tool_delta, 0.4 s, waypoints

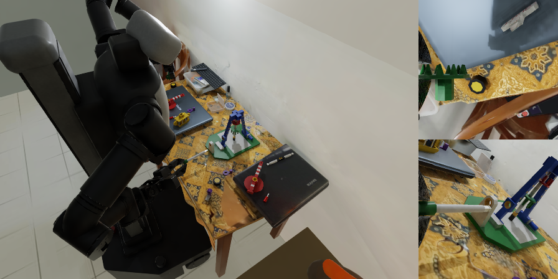R -118 900 666, 52 32 79, 38 74 -55, 16. L -213 798 1231, 4 86 50, -21 -48 85, 15. Camera 959, 0 74 67, 100 0 0

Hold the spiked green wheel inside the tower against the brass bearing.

R487481532500502510484 L500500500500501500485
